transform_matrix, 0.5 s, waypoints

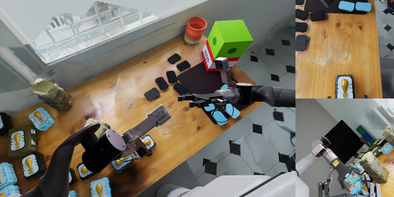R 320 -159 258, 26 94 22, 69 -2 -72, 69. L 285 34 168, 6 -42 -91, -99 -14 0, 70. Camera 181 80 772, 37 -21 -90, -48 -88 1
right matrix: 0.674 0.693 0.256 0.320 -0.338 -0.020 0.941 -0.159 0.657 -0.721 0.221 0.258; gripper: 0.069
left matrix: 0.131 -0.990 0.061 0.285 -0.896 -0.144 -0.420 0.034 0.424 0.001 -0.906 0.168; gripper: 0.070

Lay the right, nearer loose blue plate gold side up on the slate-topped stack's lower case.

done
